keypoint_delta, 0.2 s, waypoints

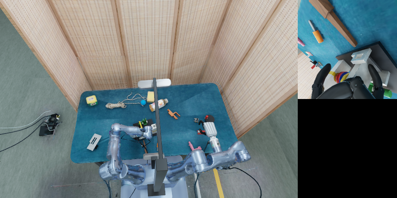R 370 1212 523, -73 60 32, -5 -52 85, 28, tips -31 99 111, -51 120 134, -52 87 95, -55 85 65, -70 83 53. L -61 1353 505, 68 70 19, -69 55 47, 74, tips 27 88 131, 44 145 141, 38 76 82, 48 74 63, 62 70 51. Camera 1406, -1 84 54, 100 1 0

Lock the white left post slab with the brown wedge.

R501501500499501496498495504t501500499i500498499 L504500501495504502504496496t500501499i500500500l500500500
